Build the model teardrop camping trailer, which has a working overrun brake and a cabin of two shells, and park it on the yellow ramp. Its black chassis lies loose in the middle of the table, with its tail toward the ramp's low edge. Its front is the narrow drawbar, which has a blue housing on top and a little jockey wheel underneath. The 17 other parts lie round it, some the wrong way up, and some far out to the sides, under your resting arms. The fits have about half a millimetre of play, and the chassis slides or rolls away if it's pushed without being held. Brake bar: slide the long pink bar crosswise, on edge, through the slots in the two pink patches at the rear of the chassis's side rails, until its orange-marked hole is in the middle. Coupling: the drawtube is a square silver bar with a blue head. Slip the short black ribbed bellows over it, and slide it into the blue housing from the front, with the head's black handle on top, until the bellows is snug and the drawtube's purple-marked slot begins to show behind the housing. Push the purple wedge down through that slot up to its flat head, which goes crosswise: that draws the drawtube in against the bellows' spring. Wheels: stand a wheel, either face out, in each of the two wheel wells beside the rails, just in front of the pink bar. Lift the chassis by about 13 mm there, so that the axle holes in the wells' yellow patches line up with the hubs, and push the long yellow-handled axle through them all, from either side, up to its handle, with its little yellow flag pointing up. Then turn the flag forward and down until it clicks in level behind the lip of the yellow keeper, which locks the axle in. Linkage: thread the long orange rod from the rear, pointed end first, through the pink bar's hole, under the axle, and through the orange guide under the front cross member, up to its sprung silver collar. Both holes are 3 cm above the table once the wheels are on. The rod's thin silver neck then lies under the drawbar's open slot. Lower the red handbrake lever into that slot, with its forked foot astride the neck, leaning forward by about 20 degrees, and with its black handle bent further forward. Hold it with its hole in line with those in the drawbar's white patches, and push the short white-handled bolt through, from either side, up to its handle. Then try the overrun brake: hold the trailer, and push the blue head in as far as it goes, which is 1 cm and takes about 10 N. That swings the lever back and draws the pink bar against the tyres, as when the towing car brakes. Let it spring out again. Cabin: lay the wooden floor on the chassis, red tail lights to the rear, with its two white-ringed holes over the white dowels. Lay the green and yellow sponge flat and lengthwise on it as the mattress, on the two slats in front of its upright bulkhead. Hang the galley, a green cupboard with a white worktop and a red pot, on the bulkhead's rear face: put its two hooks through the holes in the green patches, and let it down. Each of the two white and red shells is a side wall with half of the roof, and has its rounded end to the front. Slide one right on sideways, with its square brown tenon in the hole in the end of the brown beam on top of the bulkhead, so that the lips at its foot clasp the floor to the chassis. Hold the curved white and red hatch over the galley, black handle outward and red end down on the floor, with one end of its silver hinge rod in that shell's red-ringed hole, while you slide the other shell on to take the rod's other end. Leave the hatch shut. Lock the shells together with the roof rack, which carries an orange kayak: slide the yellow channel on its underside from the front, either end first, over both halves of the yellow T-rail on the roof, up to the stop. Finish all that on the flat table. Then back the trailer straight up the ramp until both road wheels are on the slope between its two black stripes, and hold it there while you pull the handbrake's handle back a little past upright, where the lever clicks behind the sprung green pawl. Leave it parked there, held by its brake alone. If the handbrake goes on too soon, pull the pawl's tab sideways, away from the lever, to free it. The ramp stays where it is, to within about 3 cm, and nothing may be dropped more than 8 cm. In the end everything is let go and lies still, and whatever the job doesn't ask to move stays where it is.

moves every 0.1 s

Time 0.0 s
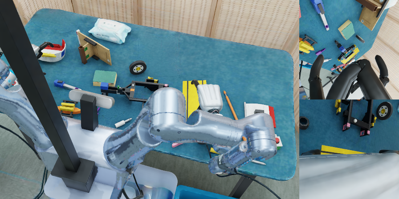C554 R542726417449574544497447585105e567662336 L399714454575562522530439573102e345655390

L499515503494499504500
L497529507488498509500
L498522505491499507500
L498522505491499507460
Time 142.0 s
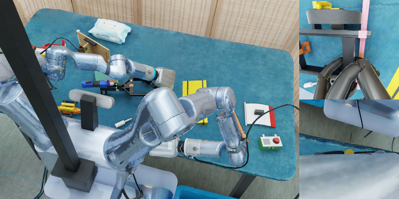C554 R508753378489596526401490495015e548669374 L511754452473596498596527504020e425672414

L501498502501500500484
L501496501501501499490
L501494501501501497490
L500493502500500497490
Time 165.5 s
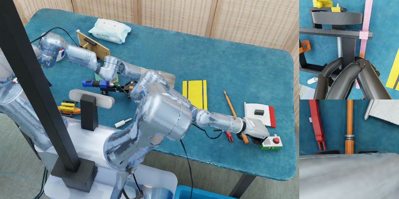C554 R595757393496597523598499520032e500672389 L511751443478598500597522493020e421665420

R499512503
R499509502e512497504
R499509502e515494505
R500506503502500501488
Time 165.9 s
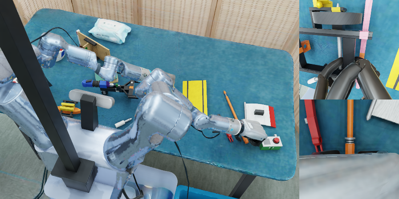C554 R595761394496597524598500519032e504671390 L511751443478598500597522493020e421665420

R500504502501500501488
R500504500499500500495
R500503502e515492505
R500502501501500500477e514491506
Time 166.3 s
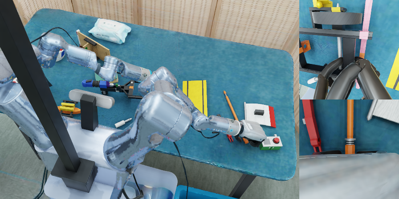C554 R595762394496597524598500519020e507670391 L511751443478598500597522493020e421665420

R500500501501500500477
R500500500499500500490
R500500500499500500490
R499501501500500500490
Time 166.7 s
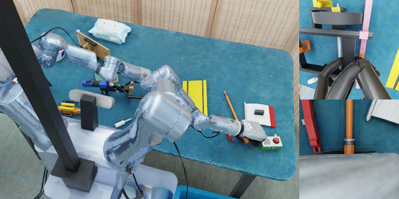C554 R595762394496597524598500519015e509669391 L511751443478598500597522493020e421665420

R499495500
R500488500
R501476500
R501468501e506468515
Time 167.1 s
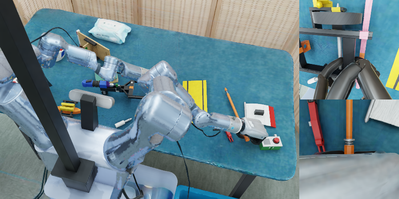C554 R595756394496597525598500518015e507665393 L511751443478598500597522493020e421665420

R501479501e509475512
R500493502
hold
hold
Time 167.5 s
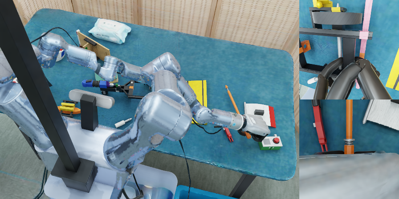C554 R595752394496597524598500519015e509660396 L511751443478598500597522493020e421665420

hold
hold
L500500500500500500516
L500500500500500500516
L500500500500500500514
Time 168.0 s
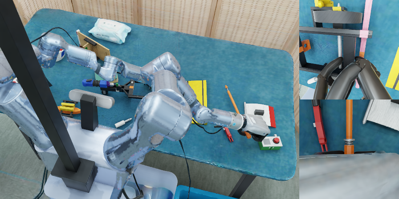C554 R595752394496597524598500519015e509660396 L511750443478598500597521493024e421665420

hold
hold
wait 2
L500497500
L501493500
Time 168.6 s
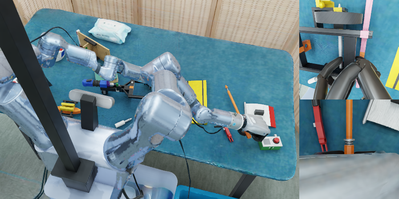C554 R595752394496597524598500519015e509660396 L511750443478598500597522493025e421664421

L502488499
Re509494502 L503485499
Re511493502 L503482500
L504480500
